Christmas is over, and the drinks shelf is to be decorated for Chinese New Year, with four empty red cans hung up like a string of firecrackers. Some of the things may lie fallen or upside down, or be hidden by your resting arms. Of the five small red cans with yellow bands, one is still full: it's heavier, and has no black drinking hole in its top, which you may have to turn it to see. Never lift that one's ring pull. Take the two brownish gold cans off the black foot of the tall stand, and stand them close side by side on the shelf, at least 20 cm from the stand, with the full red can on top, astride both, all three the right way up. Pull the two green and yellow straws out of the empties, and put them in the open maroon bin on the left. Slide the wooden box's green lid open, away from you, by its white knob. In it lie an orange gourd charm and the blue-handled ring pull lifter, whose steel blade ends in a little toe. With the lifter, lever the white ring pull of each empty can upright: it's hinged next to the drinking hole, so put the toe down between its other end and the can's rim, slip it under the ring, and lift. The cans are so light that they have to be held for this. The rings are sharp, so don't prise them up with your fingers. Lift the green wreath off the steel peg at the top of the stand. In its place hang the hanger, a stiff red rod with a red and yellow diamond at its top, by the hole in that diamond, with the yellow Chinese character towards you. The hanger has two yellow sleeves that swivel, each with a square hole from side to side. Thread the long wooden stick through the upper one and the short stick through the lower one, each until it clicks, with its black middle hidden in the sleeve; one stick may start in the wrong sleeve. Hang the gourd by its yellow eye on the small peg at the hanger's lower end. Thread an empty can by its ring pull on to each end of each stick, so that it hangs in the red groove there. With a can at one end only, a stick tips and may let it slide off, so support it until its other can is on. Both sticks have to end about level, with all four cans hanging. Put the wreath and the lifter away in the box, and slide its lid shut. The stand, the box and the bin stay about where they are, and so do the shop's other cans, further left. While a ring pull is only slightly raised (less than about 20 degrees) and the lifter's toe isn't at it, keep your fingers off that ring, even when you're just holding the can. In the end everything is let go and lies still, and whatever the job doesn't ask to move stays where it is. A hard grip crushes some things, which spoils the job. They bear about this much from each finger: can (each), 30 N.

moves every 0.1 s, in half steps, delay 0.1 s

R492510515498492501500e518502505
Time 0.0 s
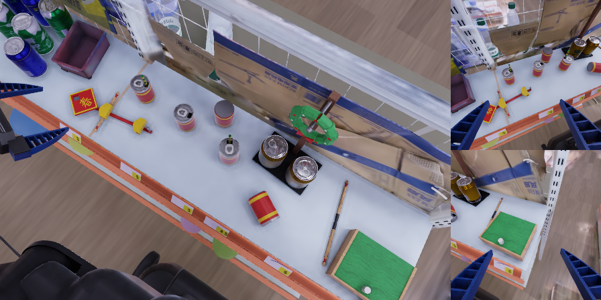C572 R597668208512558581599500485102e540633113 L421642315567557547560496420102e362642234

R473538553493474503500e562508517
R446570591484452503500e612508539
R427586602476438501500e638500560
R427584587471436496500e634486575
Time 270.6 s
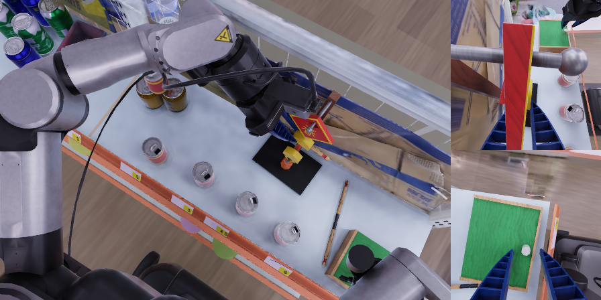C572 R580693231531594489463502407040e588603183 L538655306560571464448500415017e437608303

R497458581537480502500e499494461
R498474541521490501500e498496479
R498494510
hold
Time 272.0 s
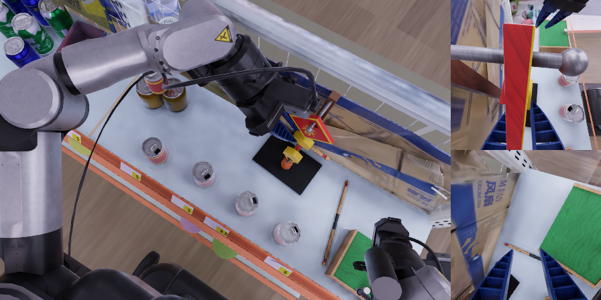C572 R586678266534583545497549413040e588602174 L538655306560571464448500415017e437608303

R520408606545460474500e499504470
R514394598544456467500e497502470
R500384587544452463500e496502469
R488380571542450458500e495502467
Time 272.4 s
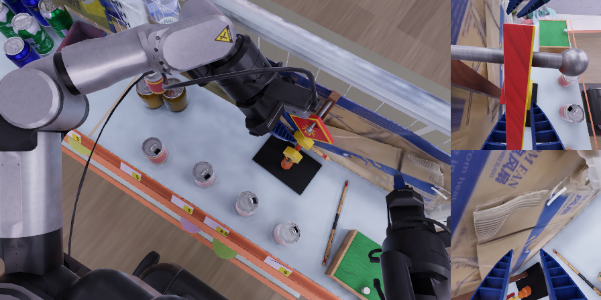C572 R587656288528554579538570439040e587603168 L538655306560571464448500415017e437608303

R473386551537450453500e493502468
R460394533535450448500e493500468
R452410515529450446500e491500469
R442432499522450445500e491500469
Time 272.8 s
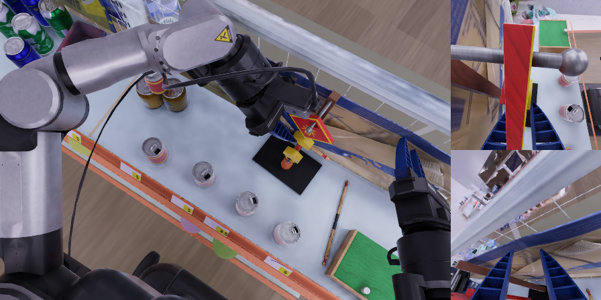C572 R578633296507524597579558480040e586603162 L538655306560571464448500415017e437608303

R442452486517454443500e490500471
R439470476515456444500e490500471
R444486467510458448500e490500474
R451504464507462450500e490500476
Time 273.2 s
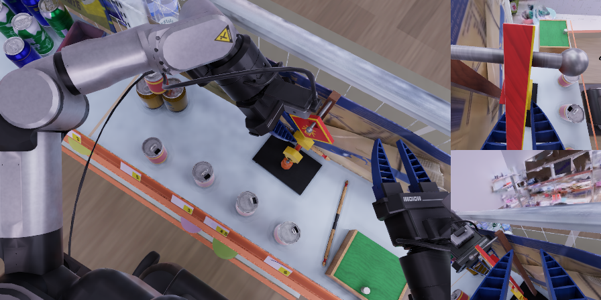C572 R564626292481516597597521516040e584603157 L538655306560571464448500415017e437608303

R463514465503468456500e492498479
R470522466500474462500e492498484
R481520469500480469500e493498486
R487518477500486478500e495500489
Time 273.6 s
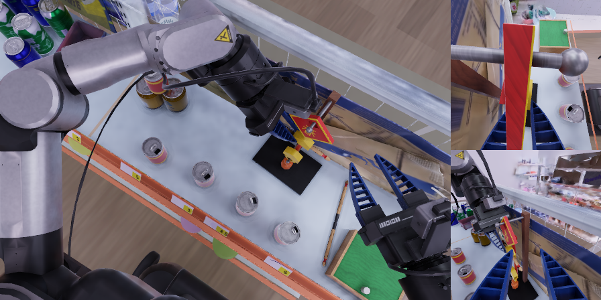C572 R557629285467522592593492536040e583602153 L538655306560571464448500415017e437608303

R494512487499492489500e497500495
R497506495e499500498
hold
hold
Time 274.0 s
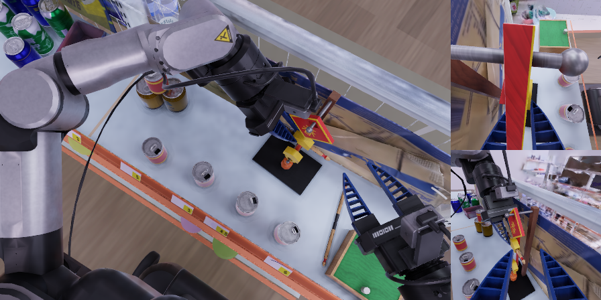C572 R556631283464524590591488539040e583602153 L538655306560571464448500415017e437608303

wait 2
R498504505500494496500e505500511
R488518517498480481500e517502539
R477542531492464466500e530504575
R481562538487454455500e531504601
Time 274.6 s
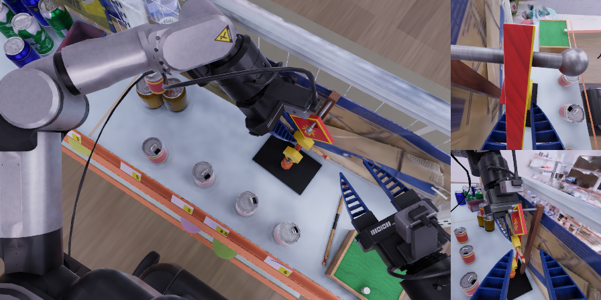C572 R554636285456531584582477552040e585603160 L538655306560571464448500415017e437608303

R493576537482456453500e524502609
R506572530482466458500e513498596
R508548521486480471500e505498564
R505518511494492487500e501498529
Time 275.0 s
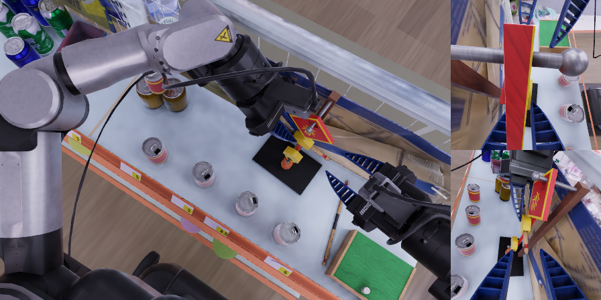C572 R554650291450555567558464573040e588603176 L538655306560571464448500415017e437608303

R500502504
hold
hold
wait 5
R493506508500500500490
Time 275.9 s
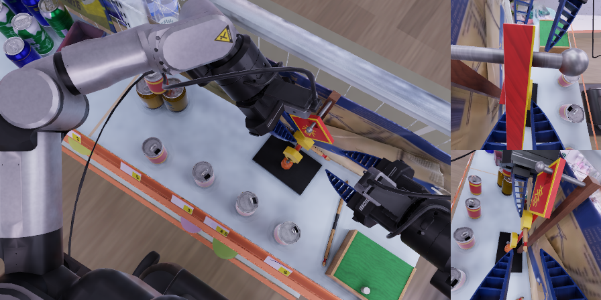C572 R554650291450556566557464574040e589603179 L538655306560571464448500415017e437608303

R487514515500500500490
R485518519500500500494
R482520518
R482522518
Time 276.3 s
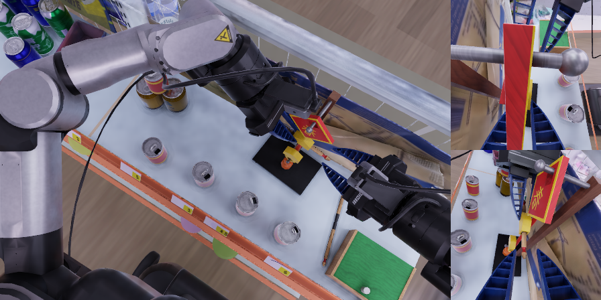C572 R551652295450555567557463573031e589603182 L538655306560571464448500415017e437608303

R481522516497502499500
R485520514
R488510508500500500470
R496504502500498500470
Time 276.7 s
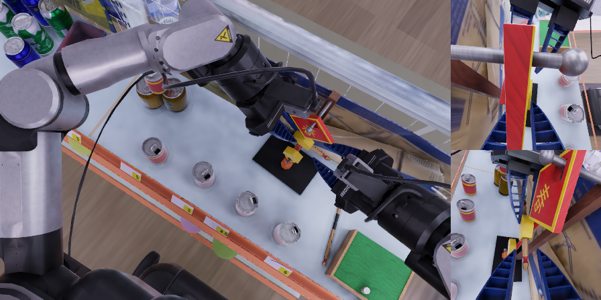C572 R549656298451556567558464573017e589604185 L538655306560571464448500415017e437608303

R499502498500500500483
R499502498500500500494
R499502498500500500494
R499502498500500500494
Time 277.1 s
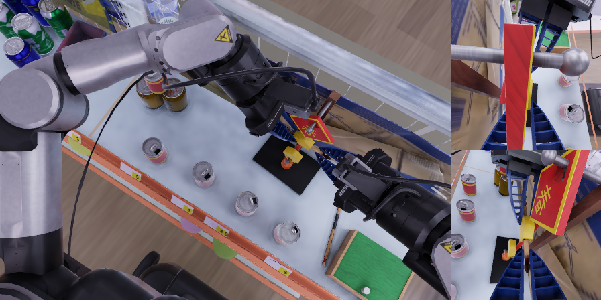C572 R549656298451556567558464573008e589604185 L538655306560571464448500415017e437608303

R509502491
R519502484
R526502481
R526502481
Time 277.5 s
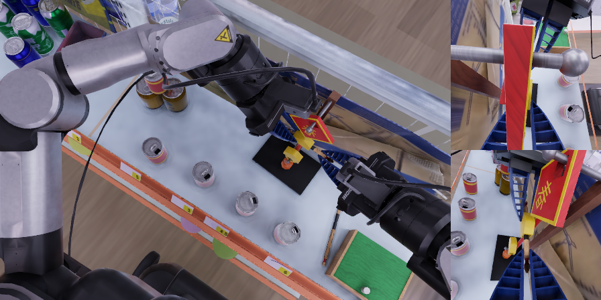C572 R551656296450556567557464573008e589604183 L538655306560571464448500415017e437608303

R526502481
R526502481
R528502480
R527502482
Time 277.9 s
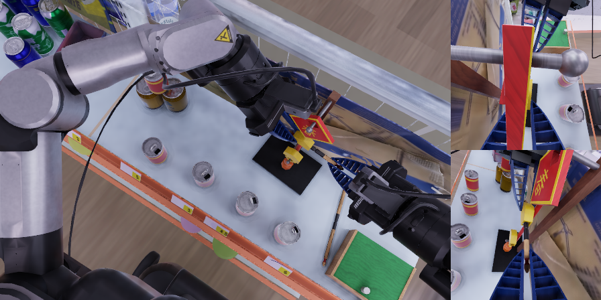C572 R556656292450556567557464573008e589605179 L538655306560571463448500415017e437608303

R519502489
R517502489
R519502489
R521502488
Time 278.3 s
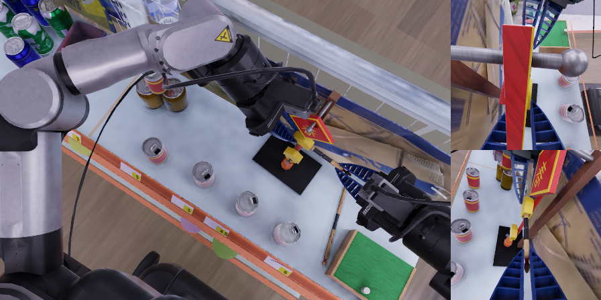C572 R559656289450556566557464573008e589605177 L538655306560571463448500415016e437608303

R521502488
R519500489
R517500489
R515502490
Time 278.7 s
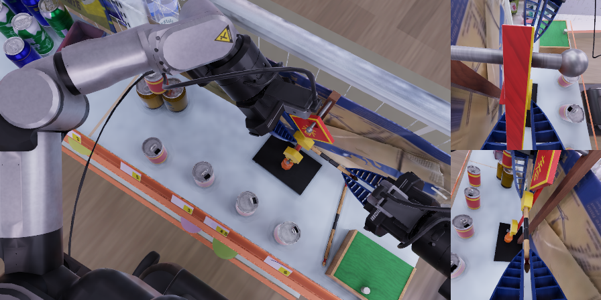C572 R562656287450556566557464573008e589605175 L538655306560571463448500415016e437608303

R514502493
R513500494
R513500494
R513500494
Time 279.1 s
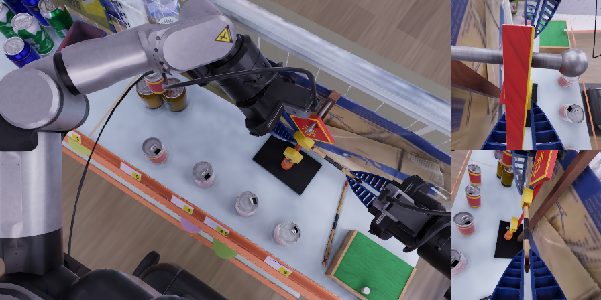C572 R563656286450556566557464573008e589605174 L538655306560571463448500415016e437608303

R511500495
R509500496
R509500496
R509500496
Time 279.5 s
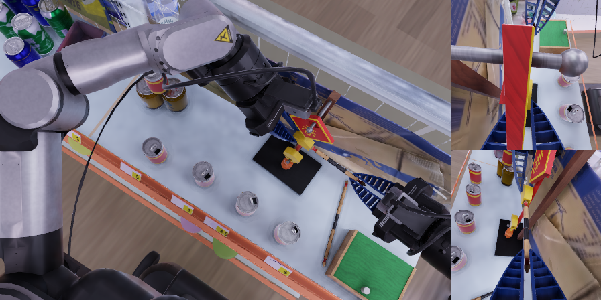C572 R565657285450556566557464574008e589605173 L538655306560571464448500415016e437608303

R509500496
R509498496
R509498496
R509498496
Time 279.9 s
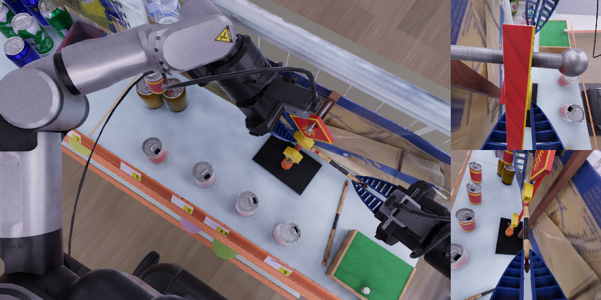C572 R566657284450556566557464574008e589606172 L538655306560571464448500415016e437608303

R509498496
R510498497
R508496498
R506496499
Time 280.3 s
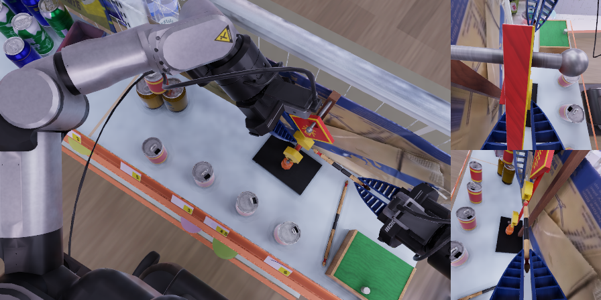C572 R567657283450556566557464574008e589606172 L538655306560571464448500415016e437608303

R503496501
hold
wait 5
L500500500500500500524
L500500500500500500524
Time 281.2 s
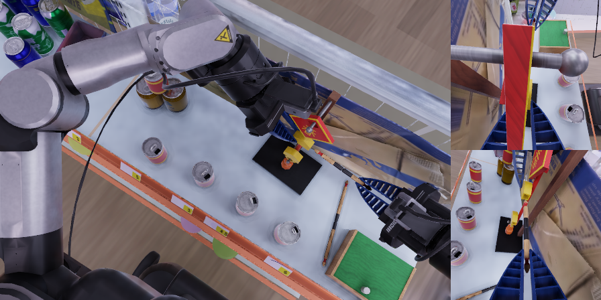C572 R567656283450556566558464573008e589606172 L538655306560571464448500415023e437608303

L500498500500500500516
hold
hold
hold
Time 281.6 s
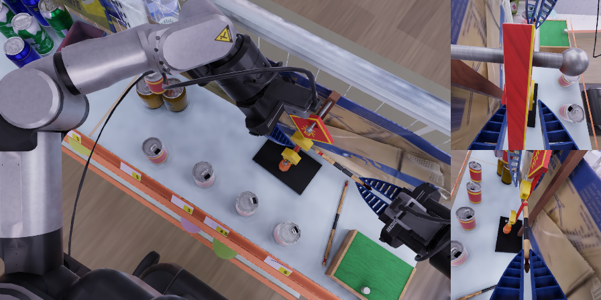C572 R567656283451556566558464573008e589606172 L538655306560571464448500415039e437608303

hold
L495490503
L489480505
L488472508
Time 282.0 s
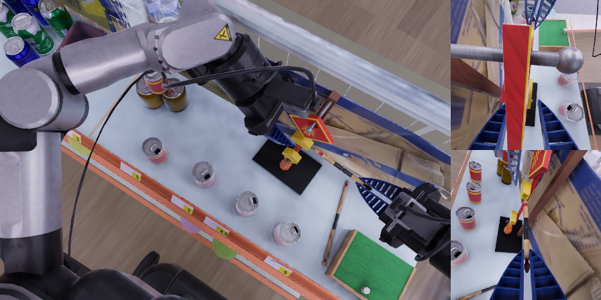C572 R567656283451556567558464573008e589606172 L537653306559572464448500415039e437607302

L488472508
L488472508
L488472508
L490476507
